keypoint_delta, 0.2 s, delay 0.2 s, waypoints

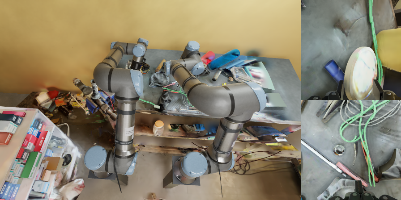R 215 961 765, -15 99 2, -43 -5 -90, 0. L -121 1029 785, -30 83 -48, -44 -56 -70, 49. Camera 1088, 2 86 51, 100 -2 0

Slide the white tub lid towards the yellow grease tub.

R426508472442485492434476514 L500500499502502504498497498
